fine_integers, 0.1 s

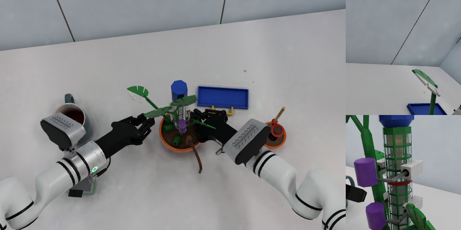R 461 -71 64, 73 57 -37, 62 -79 0, 5. L 442 46 109, 56 -75 -35, -58 -65 49, 22. Camera 102 23 1030, 35 -4 -94, -11 -99 0
46101,-7088,6447,-22083,-7671,-14984,517,44186,4573,10919,20518,-3959,10689,2169

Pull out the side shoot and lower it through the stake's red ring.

46105,-7094,6447,-22067,-7690,-14977,0,44952,3529,10510,20448,-4057,10719,2292
